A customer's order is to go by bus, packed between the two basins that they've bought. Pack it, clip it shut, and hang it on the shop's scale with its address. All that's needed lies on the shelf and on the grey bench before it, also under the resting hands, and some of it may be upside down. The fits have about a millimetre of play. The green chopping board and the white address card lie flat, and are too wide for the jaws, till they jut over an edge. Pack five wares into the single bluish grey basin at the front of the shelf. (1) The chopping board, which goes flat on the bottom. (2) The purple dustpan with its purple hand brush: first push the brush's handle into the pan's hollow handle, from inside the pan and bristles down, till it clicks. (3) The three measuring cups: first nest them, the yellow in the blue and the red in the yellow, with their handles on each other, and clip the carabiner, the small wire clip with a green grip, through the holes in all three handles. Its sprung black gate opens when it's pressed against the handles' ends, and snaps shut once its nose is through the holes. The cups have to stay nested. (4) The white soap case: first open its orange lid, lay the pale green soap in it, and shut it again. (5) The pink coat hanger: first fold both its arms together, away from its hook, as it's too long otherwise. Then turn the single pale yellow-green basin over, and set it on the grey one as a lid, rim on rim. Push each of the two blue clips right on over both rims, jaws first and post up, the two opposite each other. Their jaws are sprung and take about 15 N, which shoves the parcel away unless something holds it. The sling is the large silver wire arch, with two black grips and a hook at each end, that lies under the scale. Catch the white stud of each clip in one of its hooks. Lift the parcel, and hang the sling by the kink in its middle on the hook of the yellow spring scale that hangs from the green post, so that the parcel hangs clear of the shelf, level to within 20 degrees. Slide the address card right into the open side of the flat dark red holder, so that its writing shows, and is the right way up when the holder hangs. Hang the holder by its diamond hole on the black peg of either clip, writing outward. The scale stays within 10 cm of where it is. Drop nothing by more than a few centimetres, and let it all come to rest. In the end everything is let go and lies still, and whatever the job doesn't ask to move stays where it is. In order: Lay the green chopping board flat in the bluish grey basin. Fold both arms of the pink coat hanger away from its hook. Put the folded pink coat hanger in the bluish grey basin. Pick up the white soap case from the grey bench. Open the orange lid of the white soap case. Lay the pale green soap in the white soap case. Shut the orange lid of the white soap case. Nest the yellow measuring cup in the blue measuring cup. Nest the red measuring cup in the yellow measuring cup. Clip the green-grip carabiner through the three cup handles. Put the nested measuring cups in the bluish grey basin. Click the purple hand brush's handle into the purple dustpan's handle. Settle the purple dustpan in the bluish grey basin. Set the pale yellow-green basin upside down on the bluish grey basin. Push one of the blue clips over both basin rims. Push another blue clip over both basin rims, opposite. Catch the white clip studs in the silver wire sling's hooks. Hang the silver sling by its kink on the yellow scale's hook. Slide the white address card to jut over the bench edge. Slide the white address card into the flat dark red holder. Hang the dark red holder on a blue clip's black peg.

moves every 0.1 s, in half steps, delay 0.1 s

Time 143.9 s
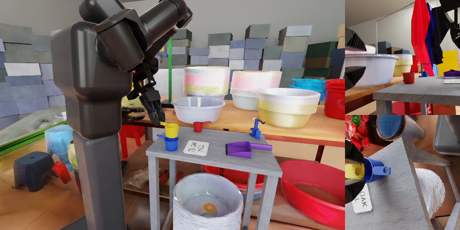C516 R487564435537589475558499582025e505450436 L460568495599490499510599510025e346515525

Re508512501
hold
hold
hold
